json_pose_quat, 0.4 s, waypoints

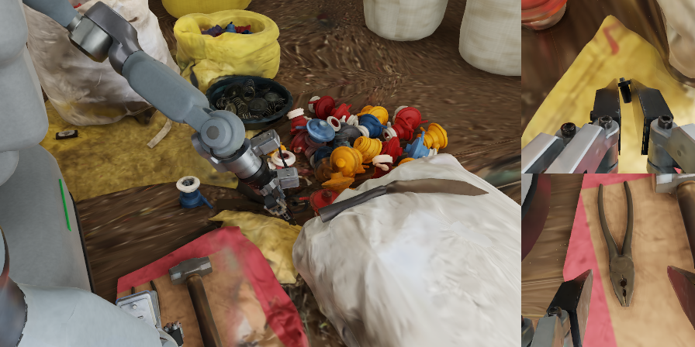R 121 -302 145, 7 67 -73, 99 -11 0, 54. L 503 -124 77, 46 -26 -85, -38 -92 7, 10. Camera 116 -747 836, 33 69 -64, 90 -44 -1
{"right": {"position": [0.121, -0.302, 0.145], "rotation": [0.245, -0.693, -0.622, -0.270], "gripper": 0.054}, "left": {"position": [0.503, -0.124, 0.077], "rotation": [0.088, 0.945, -0.178, 0.260], "gripper": 0.010}}

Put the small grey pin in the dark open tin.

{"left": {"position": [0.473, 0.007, 0.126], "rotation": [0.050, 0.949, -0.103, 0.295], "gripper": 0.000}}
